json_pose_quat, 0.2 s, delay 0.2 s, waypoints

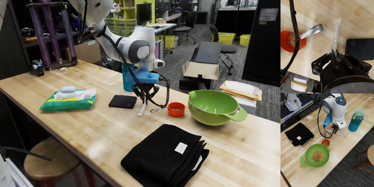R 636 13 13, 0 0 -100, -37 93 0, 11. Camera -8 -452 473, 70 54 -46, 60 -80 -3
{"arm": {"position": [0.636, 0.013, 0.013], "rotation": [0.000, -0.186, 0.983, -0.002], "gripper": 0.011}}

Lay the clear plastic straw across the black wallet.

{"arm": {"position": [0.630, 0.023, 0.048], "rotation": [0.000, -0.178, 0.984, -0.003], "gripper": 0.000}}
